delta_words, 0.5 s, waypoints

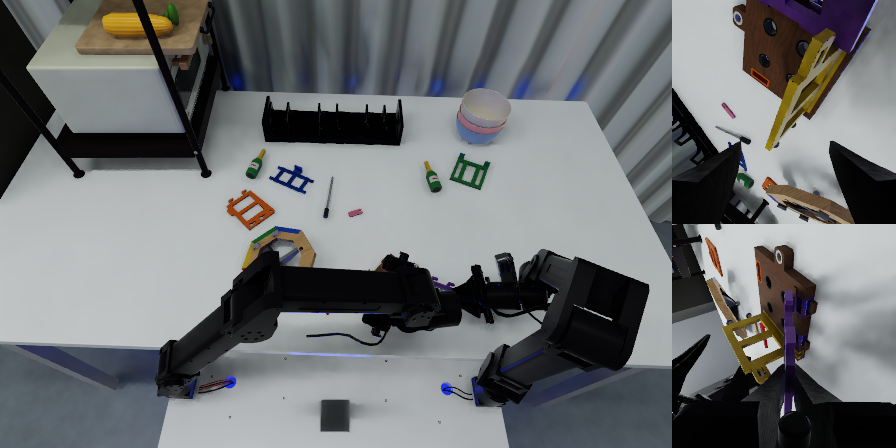R 250 790 345, -86 47 20, 39 86 -34, 6. L 99 762 360, -15 74 65, -34 58 -74, 69. Camera 853, 1 83 56, 100 -1 0

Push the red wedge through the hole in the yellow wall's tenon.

R right 3 near 4 tipaway 0 close 6 L left 1 tipaway 0 open 1
